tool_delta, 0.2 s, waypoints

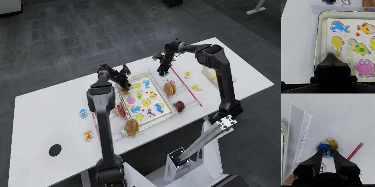R 165 732 697, 0 100 -2, 66 2 75, 31. L -78 727 580, 49 83 25, 46 -1 -89, 0. Camera 748, 0 82 57, 100 0 0

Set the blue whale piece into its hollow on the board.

R499499503500499500469
